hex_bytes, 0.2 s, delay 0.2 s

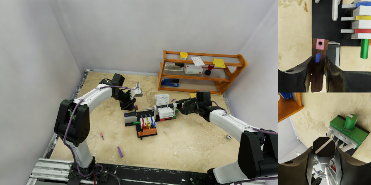R 263 709 460, -20 72 66, 12 69 -72, 38. L -37 710 439, 67 74 4, 17 -10 -98, 23. Camera 819, 1 79 62, 100 -2 0

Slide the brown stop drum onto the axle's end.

800800800800800800BBE81D8488337FC8047FAE84
